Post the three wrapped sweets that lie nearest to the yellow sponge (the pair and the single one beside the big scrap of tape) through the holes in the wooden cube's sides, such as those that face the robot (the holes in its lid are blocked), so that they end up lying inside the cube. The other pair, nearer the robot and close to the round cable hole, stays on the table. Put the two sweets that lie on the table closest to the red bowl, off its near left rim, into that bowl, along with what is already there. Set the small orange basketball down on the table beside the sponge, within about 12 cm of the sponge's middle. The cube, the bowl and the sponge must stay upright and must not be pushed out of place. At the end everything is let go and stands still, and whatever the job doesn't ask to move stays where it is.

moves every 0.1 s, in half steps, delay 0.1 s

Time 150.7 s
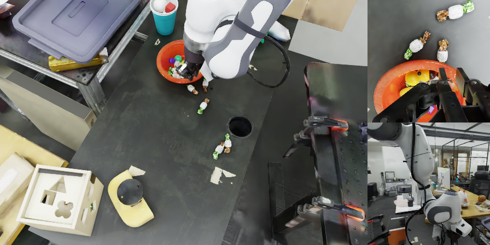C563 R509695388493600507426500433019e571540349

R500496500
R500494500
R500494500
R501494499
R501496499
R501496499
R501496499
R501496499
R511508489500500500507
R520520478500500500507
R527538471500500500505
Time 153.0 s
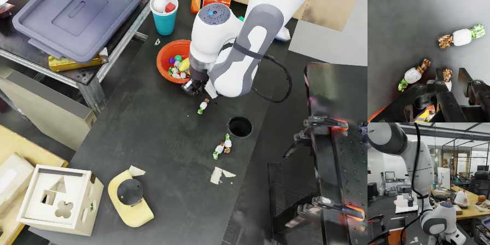C563 R513709383494600505427499432026e567550351

R493532510
R493526510
R494522508
R494516508
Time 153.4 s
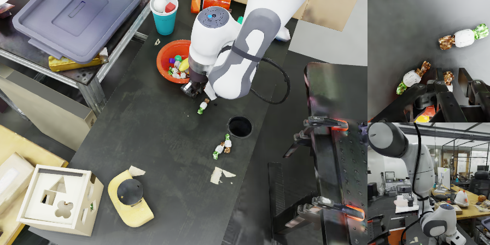C563 R512712384494600505426499432026e567552351

R494514508
R494514508
R496514507
R497512503
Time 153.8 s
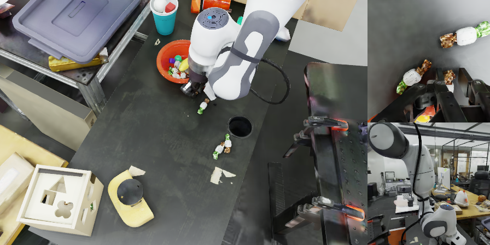C563 R512712384494600506427499432026e566553351

R499506501
hold
hold
hold
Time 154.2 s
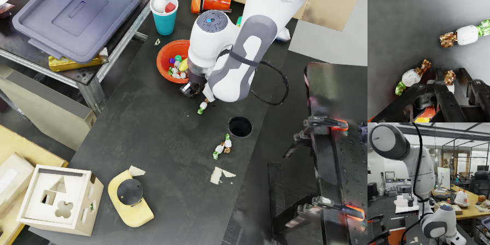C563 R511713385493600507426500432026e565554350

hold
R503500500500500500474
R503500500500500500474
R504498499500500500477
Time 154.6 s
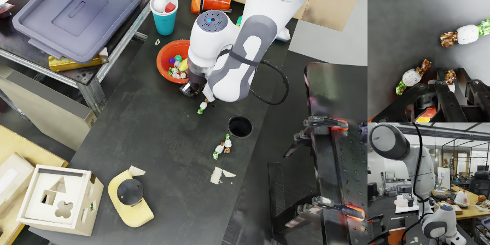C563 R512713385493599507426500433018e565554350

R501498496499498501487
R500498494499498501489
R501498493499498501489
R501498493497498500489
R501498493
R501498493
R501498493
R501498493
R496492476
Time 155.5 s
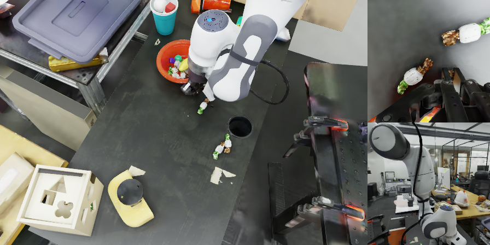C563 R511713385493599508426500433010e565554350

R492486460
R489474443
R486464432
R492442443
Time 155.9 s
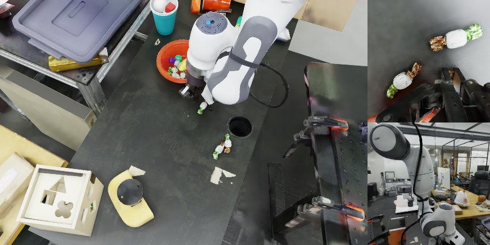C563 R510713381492600506427498432010e565553349

R496420462
R504402484504506499490
R513394499504508499490
R514392509503510497490
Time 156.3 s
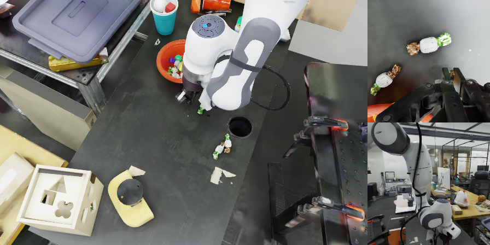C563 R507706374491599506428498430010e564547345

R514392514501514496490
R505410534500524494490
R494428551499534493490
R483458568496542493490
